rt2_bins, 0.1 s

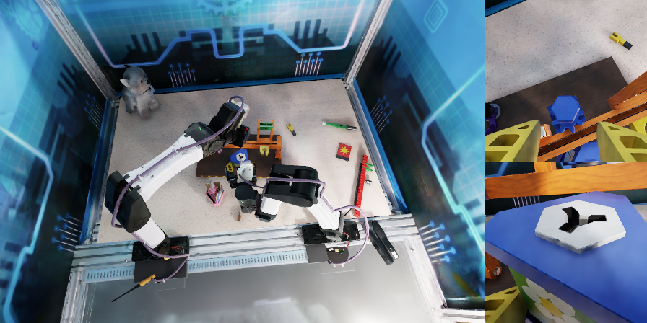R 279 1 80, 99 11 -8, 10 -99 -8, 57. L 332 -6 235, 62 -34 -71, -49 -87 -1, 37. Camera -185 9 982, 46 -2 -89, -9 -100 -2

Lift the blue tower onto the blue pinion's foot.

0 129 127 128 128 129 126 209 128 128 128 128 128 128 152
